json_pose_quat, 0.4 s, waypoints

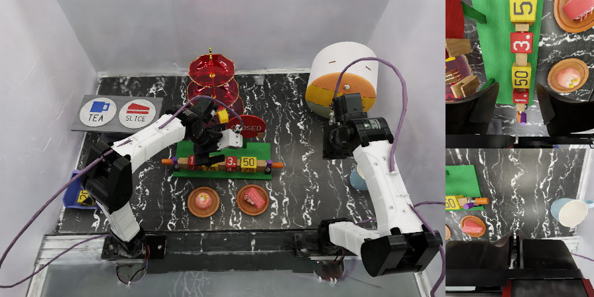R 220 -294 202, 45 -5 -89, -10 -99 0, 5. L 279 60 105, 5 -43 -90, -100 3 -7, 70. Camera -189 3 940, 51 1 -86, -1 -100 -2
{"right": {"position": [0.220, -0.294, 0.202], "rotation": [0.014, 0.971, -0.050, 0.232], "gripper": 0.005}, "left": {"position": [0.279, 0.060, 0.105], "rotation": [0.133, 0.673, -0.706, 0.175], "gripper": 0.070}}

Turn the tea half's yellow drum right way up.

{"right": {"rotation": [0.014, 0.972, -0.050, 0.231], "gripper": 0.004}, "left": {"position": [0.273, 0.064, 0.106], "rotation": [0.120, 0.678, -0.706, 0.165]}}
